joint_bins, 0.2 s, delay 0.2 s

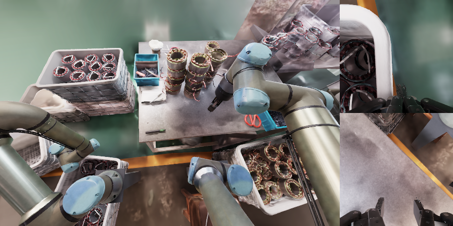R joints 75 -114 122 -99 -90 -60, 341 -266 984, 0 -1 -100, -71 70 -1, 48. L joints 127 -23 130 -197 -90 138, 219 644 441, 1 0 -100, 98 -18 1, 0. Camera 73 7 1496, 42 -8 -90, -7 -100 5

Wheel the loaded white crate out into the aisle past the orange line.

128 128 128 128 128 128 141 131 128 128 128 129 128 0
